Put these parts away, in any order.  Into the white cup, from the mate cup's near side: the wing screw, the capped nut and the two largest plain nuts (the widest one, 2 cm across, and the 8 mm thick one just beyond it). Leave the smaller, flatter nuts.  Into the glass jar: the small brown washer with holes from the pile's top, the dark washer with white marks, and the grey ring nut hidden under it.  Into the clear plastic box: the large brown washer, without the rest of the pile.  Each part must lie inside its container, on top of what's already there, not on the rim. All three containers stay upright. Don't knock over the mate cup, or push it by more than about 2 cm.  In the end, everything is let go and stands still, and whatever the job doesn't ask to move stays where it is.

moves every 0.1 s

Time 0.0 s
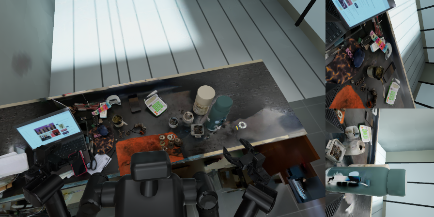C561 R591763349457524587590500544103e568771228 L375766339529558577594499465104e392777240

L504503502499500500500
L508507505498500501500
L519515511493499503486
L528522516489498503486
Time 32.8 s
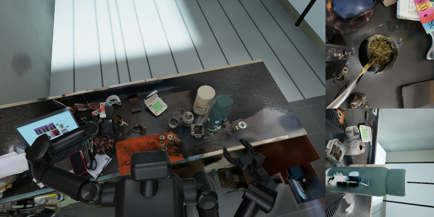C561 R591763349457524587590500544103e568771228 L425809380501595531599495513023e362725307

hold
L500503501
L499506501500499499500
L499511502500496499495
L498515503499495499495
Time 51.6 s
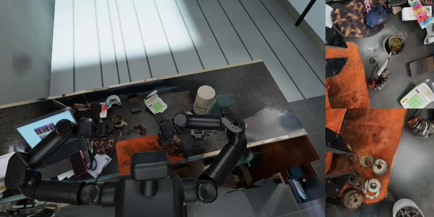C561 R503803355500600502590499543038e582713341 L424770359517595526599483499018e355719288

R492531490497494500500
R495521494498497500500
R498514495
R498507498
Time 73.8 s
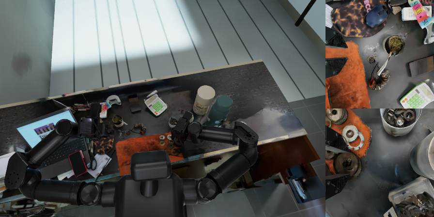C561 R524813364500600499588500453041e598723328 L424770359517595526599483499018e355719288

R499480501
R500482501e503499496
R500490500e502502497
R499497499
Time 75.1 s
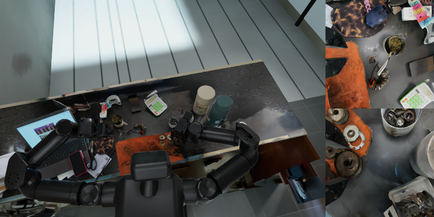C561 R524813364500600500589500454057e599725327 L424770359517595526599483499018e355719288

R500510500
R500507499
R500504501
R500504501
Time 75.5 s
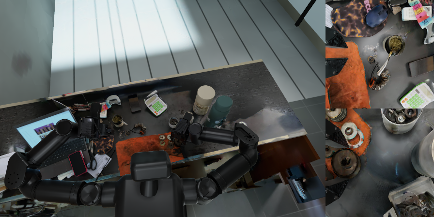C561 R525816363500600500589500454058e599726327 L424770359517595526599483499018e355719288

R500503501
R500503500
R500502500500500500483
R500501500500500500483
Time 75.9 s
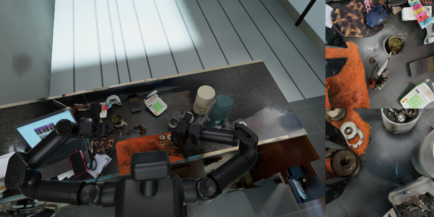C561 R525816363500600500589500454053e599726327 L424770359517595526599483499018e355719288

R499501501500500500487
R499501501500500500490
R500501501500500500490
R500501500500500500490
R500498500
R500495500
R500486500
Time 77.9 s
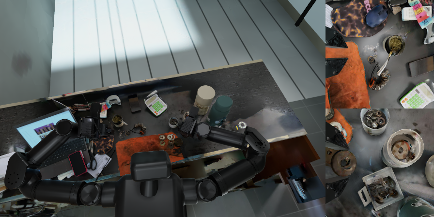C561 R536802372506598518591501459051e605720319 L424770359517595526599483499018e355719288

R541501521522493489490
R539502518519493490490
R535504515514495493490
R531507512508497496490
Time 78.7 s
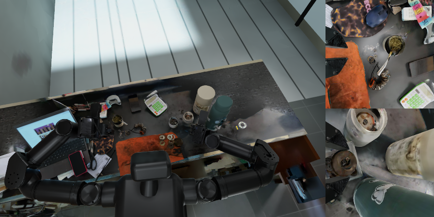C561 R558806386516585550595500469051e613723304 L424770359517595526599483499018e355719288

R500509500
R500508501
R500505501
R500504500
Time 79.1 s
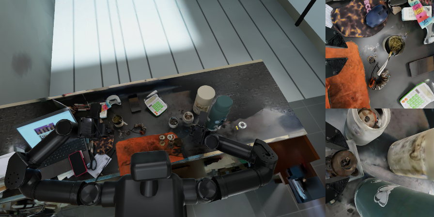C561 R558808386516585550595500469051e613724304 L424770359517595526599483499018e355719288

R500502500501500500514
R500502500500500500506
R499502500
hold
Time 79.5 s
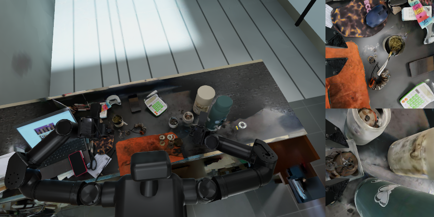C561 R558809386517585550595500469057e613724304 L424770359517595526599483499018e355719288

hold
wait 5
R500493499
R500485498
R500469488
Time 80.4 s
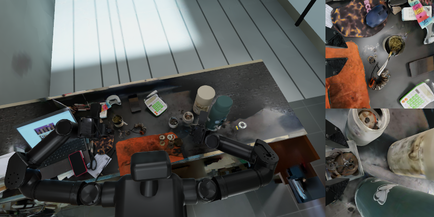C561 R558805384517585549595499469057e613723302 L424770359517595526599483499018e355719288

R500458478
R499454473
R499455473
R499462478
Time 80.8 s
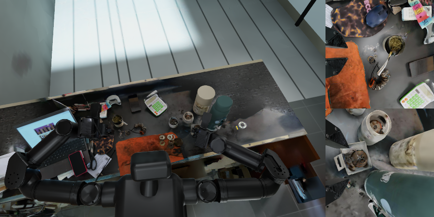C561 R558789373516586549595499469057e617721291 L424770359517595526599483499018e355719288

R500469483
R501479489
R501486494
R500493497
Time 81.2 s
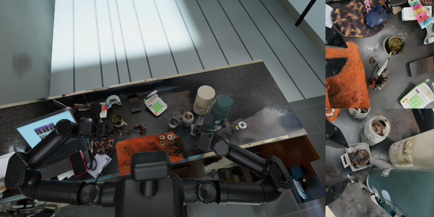C561 R559782369516585550595500469057e617721285 L424770359517595526599483499018e355719288

R500496499
hold
hold
hold
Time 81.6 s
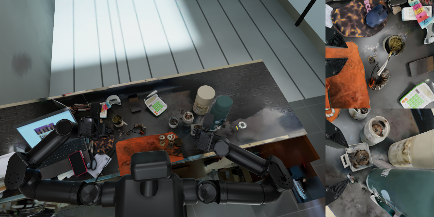C561 R559781369516585550595500469057e617721285 L424770359517595526599483499018e355719288

hold
hold
hold
hold
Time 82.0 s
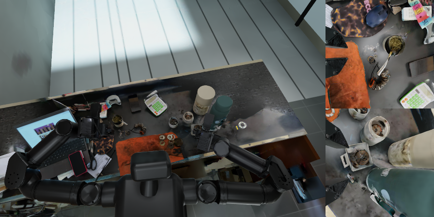C561 R559781369516585550595500469057e617721285 L424770359517595526599483499018e355719288

hold
hold
hold
hold
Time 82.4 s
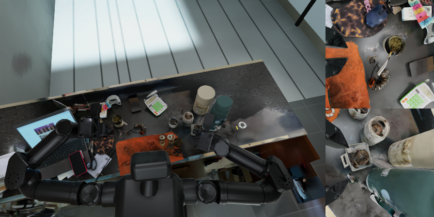C561 R559781369516585550595500469057e617721285 L424770359517595526599483499018e355719288

done
